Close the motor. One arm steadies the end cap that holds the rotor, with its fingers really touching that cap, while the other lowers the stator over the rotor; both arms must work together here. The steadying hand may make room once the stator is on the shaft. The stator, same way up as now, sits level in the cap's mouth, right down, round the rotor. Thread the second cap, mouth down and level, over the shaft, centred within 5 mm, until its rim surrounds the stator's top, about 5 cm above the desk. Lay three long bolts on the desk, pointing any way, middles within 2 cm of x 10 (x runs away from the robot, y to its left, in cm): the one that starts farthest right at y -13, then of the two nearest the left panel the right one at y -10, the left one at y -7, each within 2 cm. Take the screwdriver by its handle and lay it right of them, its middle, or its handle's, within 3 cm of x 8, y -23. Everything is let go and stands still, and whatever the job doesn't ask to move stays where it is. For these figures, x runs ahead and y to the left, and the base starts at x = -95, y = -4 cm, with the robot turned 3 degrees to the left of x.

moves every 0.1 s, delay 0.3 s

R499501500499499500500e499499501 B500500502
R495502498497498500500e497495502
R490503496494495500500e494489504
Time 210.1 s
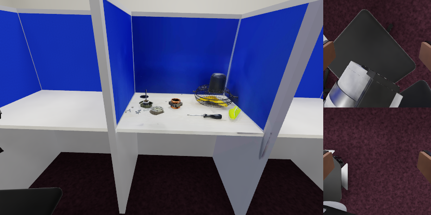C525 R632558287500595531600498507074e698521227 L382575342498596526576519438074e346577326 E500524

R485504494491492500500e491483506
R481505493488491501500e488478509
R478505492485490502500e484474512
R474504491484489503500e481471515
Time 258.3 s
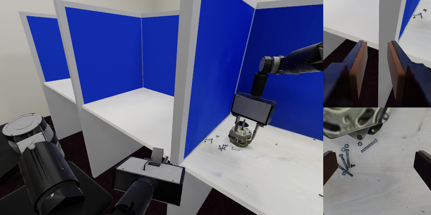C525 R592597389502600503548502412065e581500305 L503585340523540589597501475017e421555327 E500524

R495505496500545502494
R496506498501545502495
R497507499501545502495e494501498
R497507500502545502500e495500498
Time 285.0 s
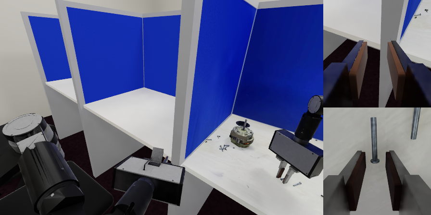C525 R614619349500600500526500403017e610483290 L503585340523540589597501475017e422555327 E500524

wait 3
R499492501
R499485502
R489486515501506501500
R479488527501512501500
R471494537500517502500
R465498545500520503500
R463500547501520502500e460525527
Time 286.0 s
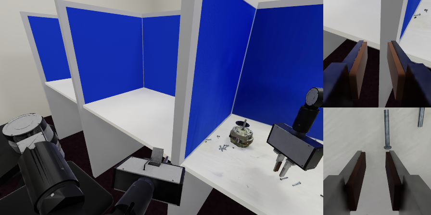C525 R609613355499600500516501401017e605484291 L503585340523540589597501475017e422555327 E500524

R462501547501521502500e460528526
R463501547501521502500
R463501548501520502500
R463501547500520502504
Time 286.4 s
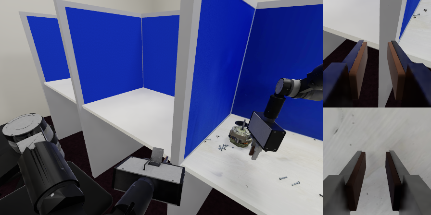C525 R592611376494600503482501402017e591494302 L503585340523540589597501475017e421555327 E500524

R464501546500520503500
R469502539501517502500
R474502533501514501500
R482501522500510501500
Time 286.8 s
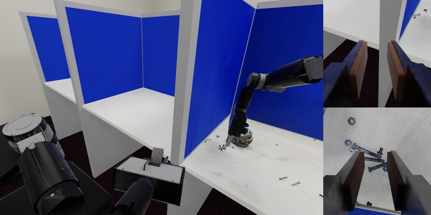C525 R573611399491599506449501414021e581509313 L503585340523540589597501475017e421555327 E500524

R490502513500506501500
R495501507
R499501502
hold
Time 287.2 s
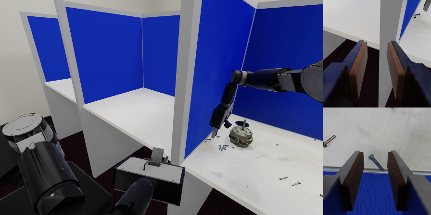C525 R566611407491599508438500422021e580517319 L503585340523540589597501475017e421555327 E500524

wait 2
R499507501
R499514501
R499515500
R498513501
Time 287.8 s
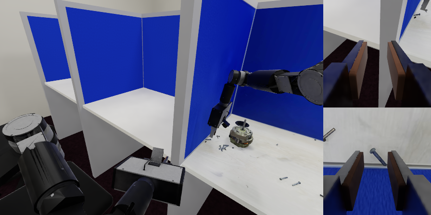C525 R566613408491599508437500422021e579519320 L503585340523540589597501475017e421555327 E500524

R498509500
R499507499
R498504497
R497501495499500499500
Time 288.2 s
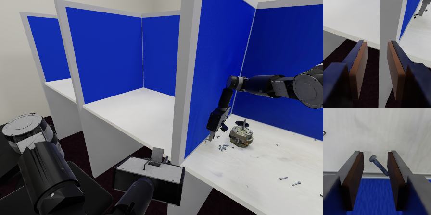C525 R565618408491599508437500422021e579521321 L503585340523540589597501475017e421555327 E500524

R497500494499500498495e502497499
R498500494499500499495e504496499
R498499495
R498500495499500499500
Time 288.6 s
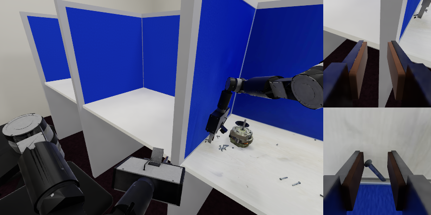C525 R564619406493600507437500422017e578520321 L503585340523540589597501475017e421555327 E500524

R498500497
hold
hold
hold
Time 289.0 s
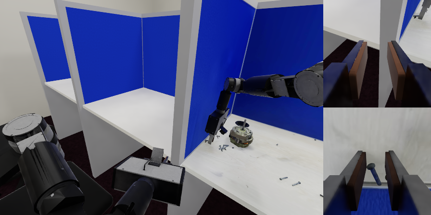C525 R564619404493600505437500422017e578519320 L503585340523540589597501475017e421555327 E500524

R499501502501498500500
R498501505501495501500
R498501503500496501500
R499502502
R499501501
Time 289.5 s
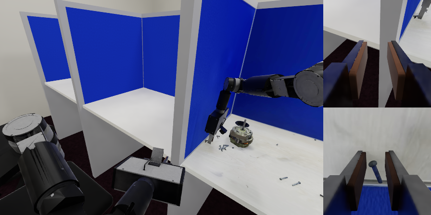C525 R563619405492600506440500420017e578520320 L503585340523540589597501475017e421555327 E500524

hold
hold
hold
R500501500
